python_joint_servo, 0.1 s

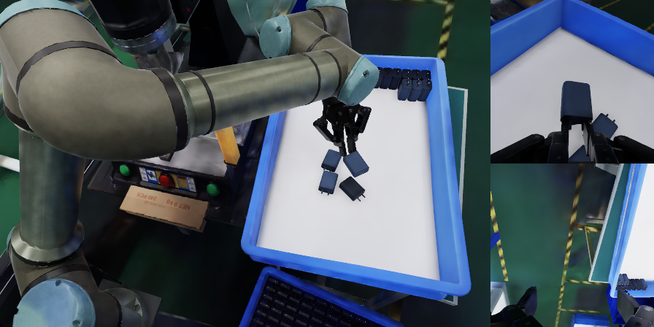R joints 46 -127 110 -95 -70 -41, 375 -437 422, 49 0 -87, -3 100 -1, 87. L joints 52 -52 76 -96 -127 -71, 488 -33 104, -58 -32 -75, -60 79 13, 19. Camera 76 -3 740, 44 26 -86, 28 -95 -14
right.servo_j([0.797, -2.221, 1.924, -1.667, -1.227, -0.717])
right.gripper.move(0.087)
left.servo_j([0.909, -0.913, 1.335, -1.673, -2.225, -1.240])
left.gripper.move(0.019)

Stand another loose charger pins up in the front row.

left.servo_j([0.917, -0.922, 1.281, -1.685, -2.206, -1.111])
left.gripper.move(0.000)
